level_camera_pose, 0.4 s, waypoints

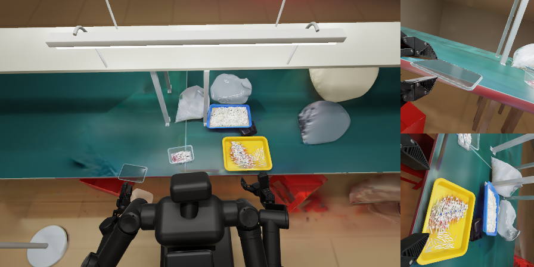R 296 1210 385, -20 60 77, 97 0 26, 108. L -485 1384 369, -3 25 97, 30 92 -23, 36. Camera 1414, 0 88 48, 100 0 0
R574803346480560577597500526108 L379846342497525597530592477036

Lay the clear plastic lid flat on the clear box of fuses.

L378851343509508599510599491035
